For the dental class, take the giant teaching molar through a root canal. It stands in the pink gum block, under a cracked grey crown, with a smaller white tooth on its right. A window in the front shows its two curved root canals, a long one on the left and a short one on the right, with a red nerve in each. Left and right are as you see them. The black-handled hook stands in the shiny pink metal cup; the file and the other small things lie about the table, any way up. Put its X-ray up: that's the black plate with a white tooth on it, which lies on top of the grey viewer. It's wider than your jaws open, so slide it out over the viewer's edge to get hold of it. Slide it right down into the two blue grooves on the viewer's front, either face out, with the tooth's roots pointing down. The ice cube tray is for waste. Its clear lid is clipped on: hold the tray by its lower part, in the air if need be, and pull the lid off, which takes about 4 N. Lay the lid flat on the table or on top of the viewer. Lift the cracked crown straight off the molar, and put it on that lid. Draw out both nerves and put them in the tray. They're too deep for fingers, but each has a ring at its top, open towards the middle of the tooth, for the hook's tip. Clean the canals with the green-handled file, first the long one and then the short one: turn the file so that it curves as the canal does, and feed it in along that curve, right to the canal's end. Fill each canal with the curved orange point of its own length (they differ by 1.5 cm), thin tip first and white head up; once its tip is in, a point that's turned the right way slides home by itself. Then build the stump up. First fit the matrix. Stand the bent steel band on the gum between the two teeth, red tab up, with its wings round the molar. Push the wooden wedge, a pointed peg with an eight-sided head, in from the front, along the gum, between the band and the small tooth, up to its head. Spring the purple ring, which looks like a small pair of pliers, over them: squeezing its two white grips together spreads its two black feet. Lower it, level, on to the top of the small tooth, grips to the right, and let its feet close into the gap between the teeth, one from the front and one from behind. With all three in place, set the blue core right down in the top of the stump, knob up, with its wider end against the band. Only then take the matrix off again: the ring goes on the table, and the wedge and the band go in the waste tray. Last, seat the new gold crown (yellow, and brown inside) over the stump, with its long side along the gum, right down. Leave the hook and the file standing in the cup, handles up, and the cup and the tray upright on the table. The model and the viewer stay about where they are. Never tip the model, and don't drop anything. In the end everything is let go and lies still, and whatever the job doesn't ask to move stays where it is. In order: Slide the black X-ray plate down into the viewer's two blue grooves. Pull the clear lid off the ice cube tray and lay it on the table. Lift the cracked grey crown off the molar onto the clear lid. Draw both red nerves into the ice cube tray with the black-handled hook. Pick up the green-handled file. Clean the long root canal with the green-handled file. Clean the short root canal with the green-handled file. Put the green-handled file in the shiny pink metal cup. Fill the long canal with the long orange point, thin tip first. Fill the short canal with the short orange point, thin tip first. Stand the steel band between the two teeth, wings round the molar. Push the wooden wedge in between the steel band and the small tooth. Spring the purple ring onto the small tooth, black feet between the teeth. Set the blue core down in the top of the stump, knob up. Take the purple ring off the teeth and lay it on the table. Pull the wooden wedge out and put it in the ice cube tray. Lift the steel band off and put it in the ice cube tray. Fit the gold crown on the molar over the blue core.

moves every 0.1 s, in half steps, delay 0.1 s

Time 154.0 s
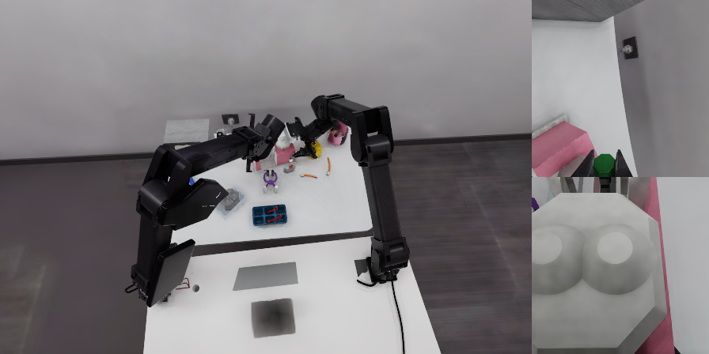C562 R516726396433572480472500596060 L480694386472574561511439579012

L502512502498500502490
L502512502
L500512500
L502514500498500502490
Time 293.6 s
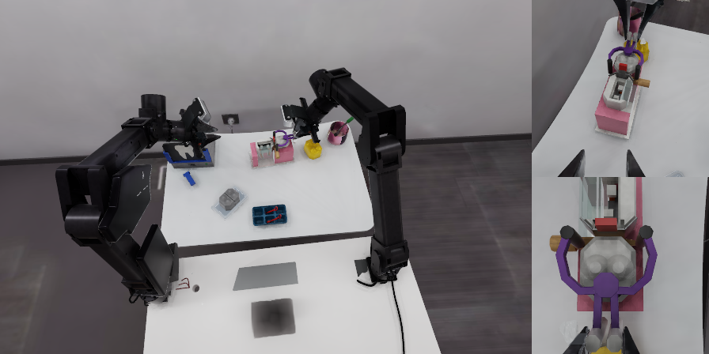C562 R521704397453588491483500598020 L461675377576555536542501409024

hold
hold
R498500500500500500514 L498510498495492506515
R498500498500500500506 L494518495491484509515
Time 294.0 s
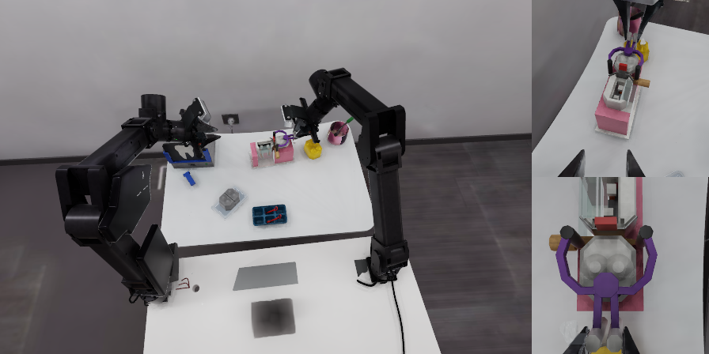C562 R521704397453588491483500598022 L461675377575555536543501410030

R498500498498500500510 L489534493486474515508
L485544492482466516500
R500500498500500500508 L479562490478452522500
R500500498500500500505 L473572487477442524500
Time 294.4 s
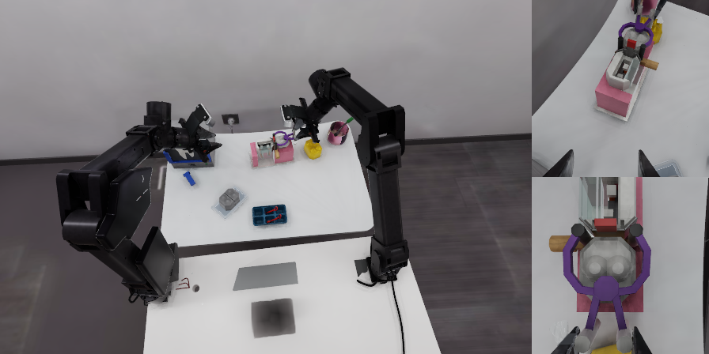C562 R521704397453588491482501598035 L460684374562567541559495420038

R498500500500500500508 L466580482479430524500
R498498500500500500506 L458582480483422524500
R500496500500500500514 L454580481490416523500
R502496500500500500511 L450578481498412522500
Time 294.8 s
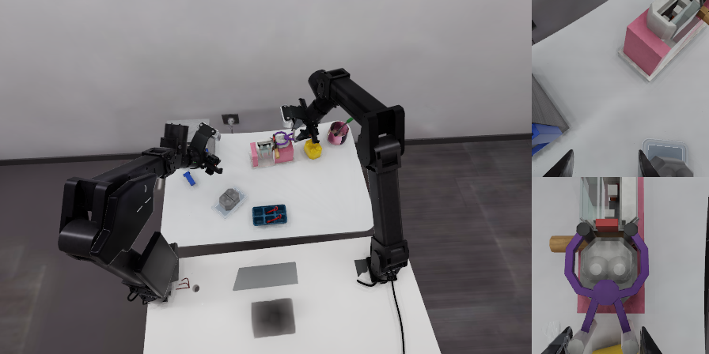C562 R520704397453588491482501598047 L455701368529581551588499453038

R504492500500500500506 L446568480508412517500
R508490499 L443560482517412514500
R516472500500500502500 L443550486529412511500
R522452500 L443542486537414510500
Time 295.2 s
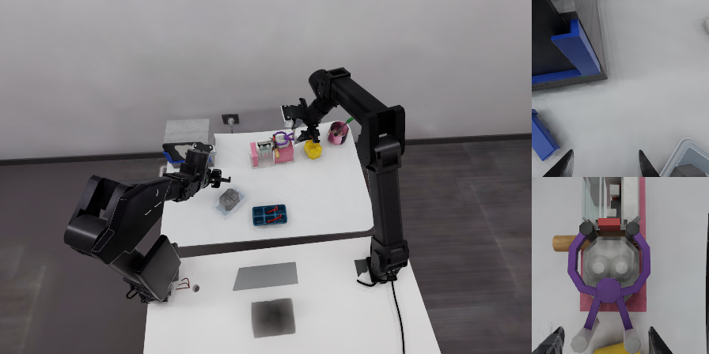C562 R522703397454588490482502598053 L447714363491579561599510502038

R521430508503508510500 L443530488546420507500
R519422512504514517500 L443520490550426505500
R516424485503526532500 L450512493548438503500
R512430457502536544500 L456504494544450502500
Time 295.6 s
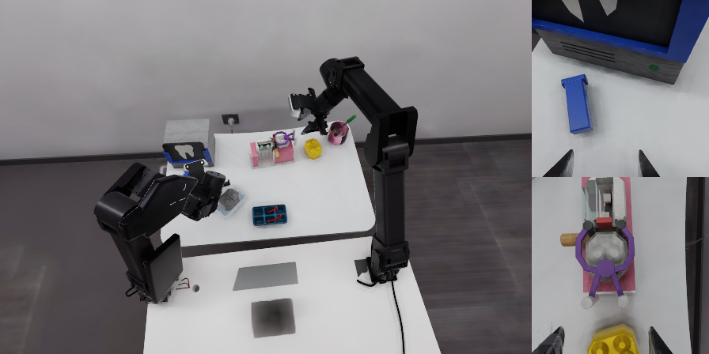C562 R526690397446584496491499600053 L439722360460562568589508545038

R508432442505542551500 L468500497534466503500
R504434440507544553500 L476500498524476504500
R501440450508540545500 L484498498512488503500
R502448464506534539500 L488496497504494504500
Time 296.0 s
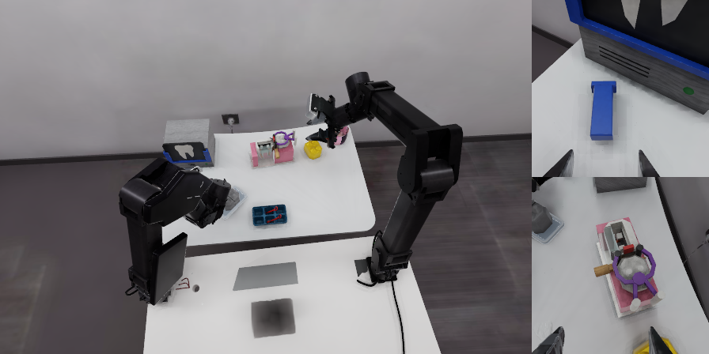C562 R529680383426565515519499598053 L436723361451553570582500557038

R502464478505522527500 L488494495502496504500
R502478484502514516500 L488496495501496506500
R499490494501506508500 L488496495501496506500
R498494500501502506500 L490494495502496504500
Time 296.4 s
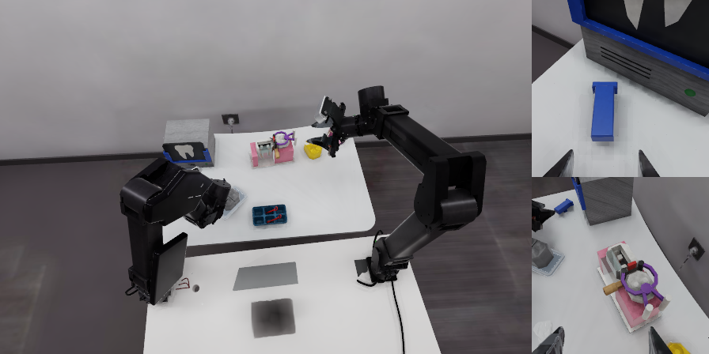C562 R529676378422557525530500595053 L436723361451553569582500558038

R498496504 L490494497
R498494502 L494496497
R500494502 L496498498
R500494502
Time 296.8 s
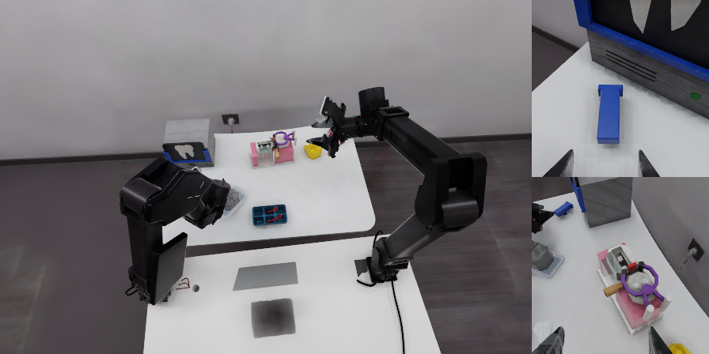C562 R529676378421556525530500595053 L435723360449551569581501559038

R500496502
hold
hold
hold
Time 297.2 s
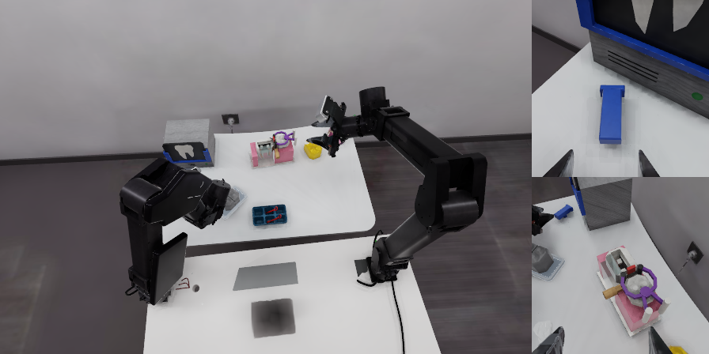C562 R529675379421555525530500595053 L435723360449551569581501559038

hold
L495506514
L491512529502502498500
L484522541
L479528544
L482524536
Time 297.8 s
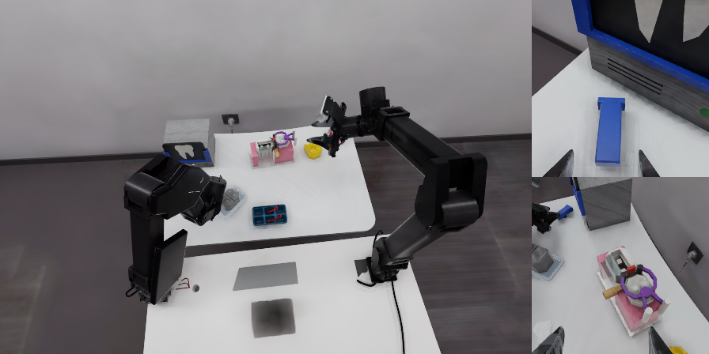C562 R529675379421555525530500595053 L431726366448551569580500560038

L487520527
L492516519498504500500
L492514517
L497510510
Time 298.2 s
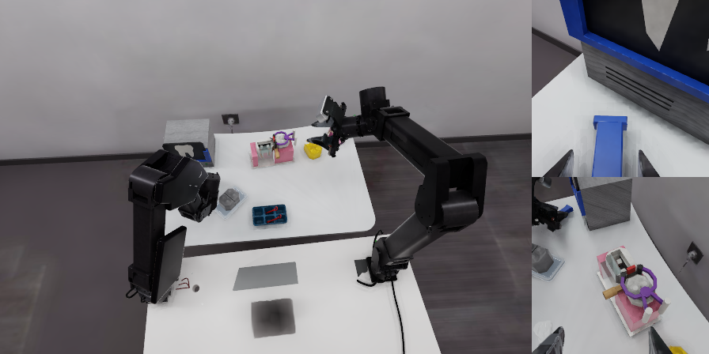C562 R529675379421555525530500595053 L428729370448551569580501560038

L502506502
L504504500500502500461
L506504501500502500461
L504502502500502500476
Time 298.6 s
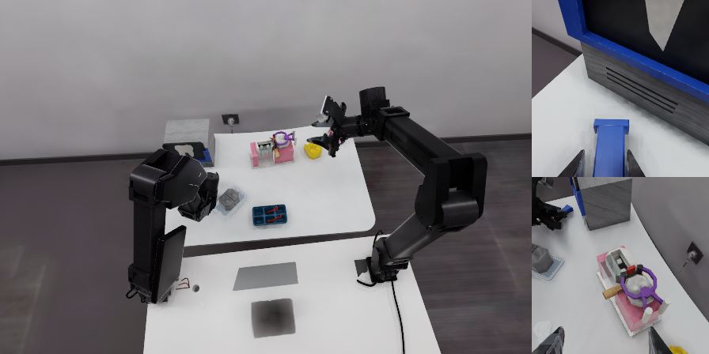C562 R529675379421555525530500595053 L428729370448551569580501560017

L502502502500502500483
L502502502500502498483
L502502502500502498483
hold
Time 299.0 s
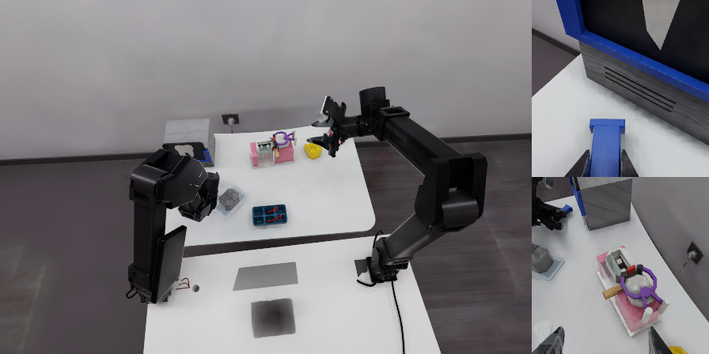C562 R529675379421555525530500595053 L428729370448551569580501559017

hold
hold
hold
R488496501494506499476 L500488496496500502490
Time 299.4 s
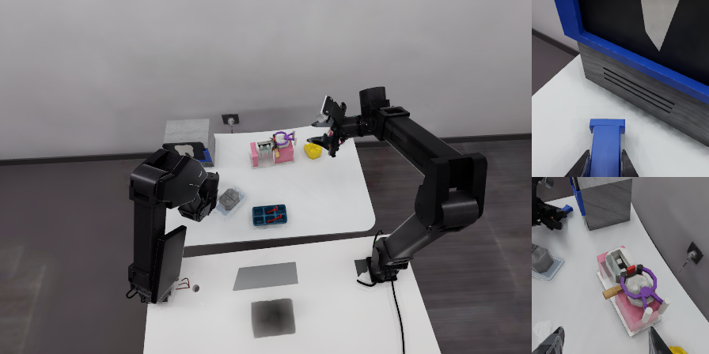C562 R529675379421555525530500595053 L428729370449551569581501559017

R476492500488512499476 L499474492
R454492497478520500485 L499458494
R442494496470524499500 L498450498500498498490
R419490488458532500500 L500452498503498490490
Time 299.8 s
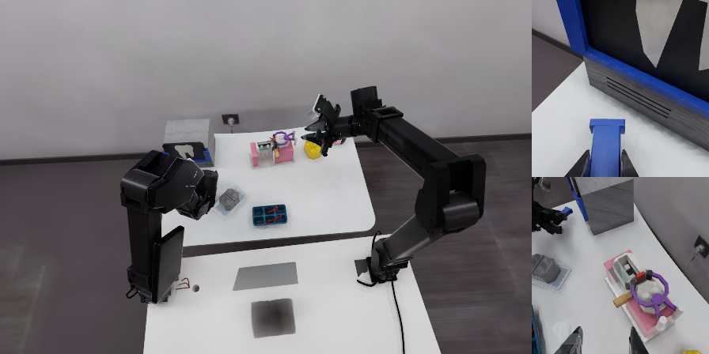C562 R521674376422558524537512592029 L428723369449552569581502559017

R403488480448538501500 L502456496508498483490
R396488477441540502500 L509458495514498465490
R398488480440542502500 L514456497517496449490
R413490483449536503500 L530450497521496434490
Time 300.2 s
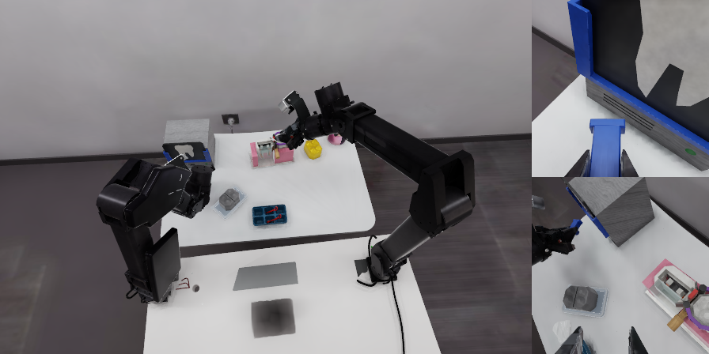C562 R500670371426564519554540574029 L429714369459556572579482558017

R429492487458530502500 L543448494522496426490
R454496493472522501500 L553444495520496420490
R468496497482516500500 L559440498519496415490
R488498503494508497500 L562436500515498413490
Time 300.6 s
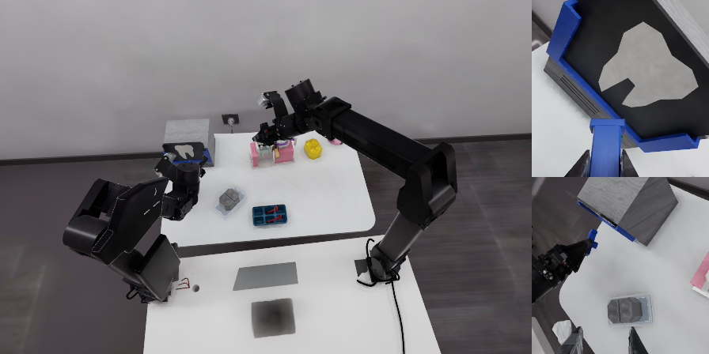C562 R489668368427566516561554557029 L438703368487558580559439554018

R497500506 L564432502513500411490
R503504506 L564430506509502410490
R501504506 L565428509507504410490
R501504506 L565434509503508412490
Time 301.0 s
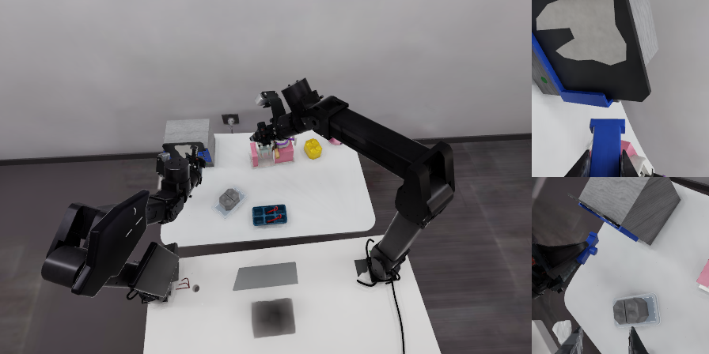C562 R489668367427566515562555557029 L449690369518552584518415549018

R501504506 L565436511499512411490
R502502504 L563438510493516413490
L565438511490520415490
L563448508484524418490
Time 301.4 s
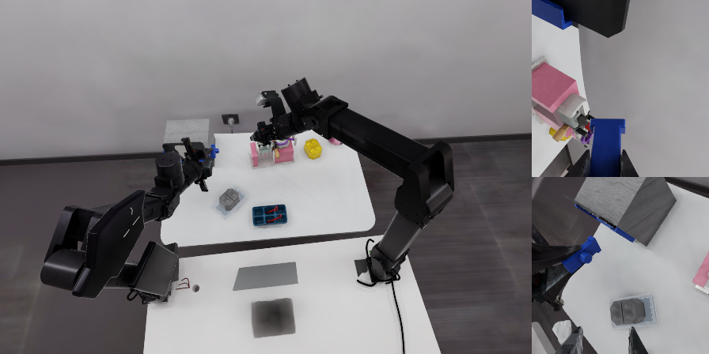C562 R489668368428567517563554556029 L460681370549537579476419553018

L564454506480528420490
L562462504476532423490
L562468502473536429490
L554478501474534443490
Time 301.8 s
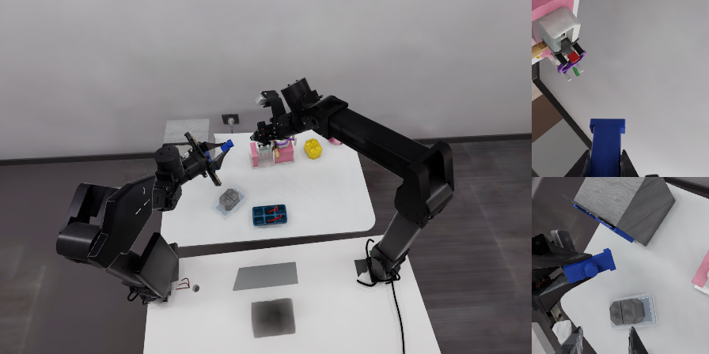C562 R489668368428567517563554556029 L470678372575519563455446571018

L546486499477532453490
L530496501483520470490
L518502502490512483490
L510496503497506492490
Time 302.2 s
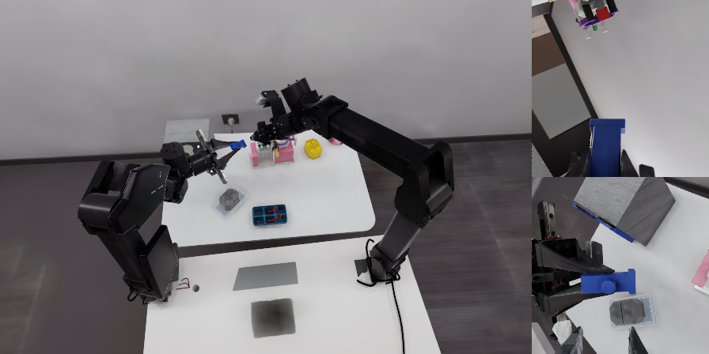C562 R489668368428567517563554556029 L476679373586510550456465583018

L506492501
L504490500
L504490500
L502490500
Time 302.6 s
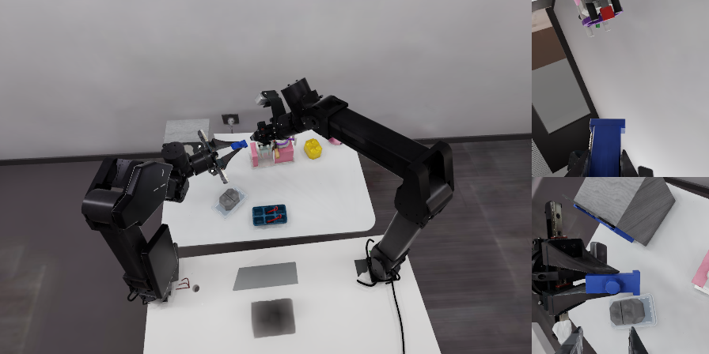C562 R489668368428567517563554556029 L476679373586509549456467583018

L502494498
L502494498
hold
hold
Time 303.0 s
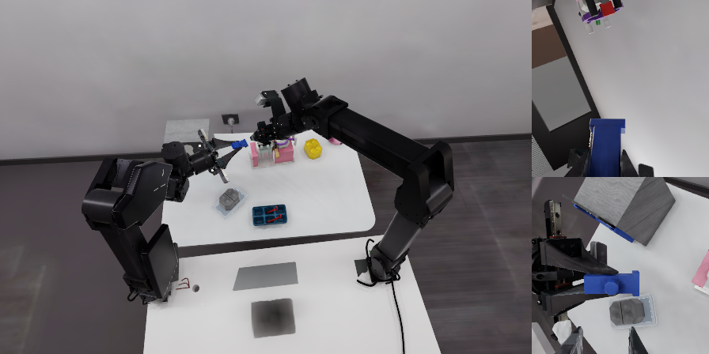C562 R489668368428567517563553556029 L477678373587508549456466583018

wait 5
R487508505502500502500
R475514510
R461526512502498502500
R456532514
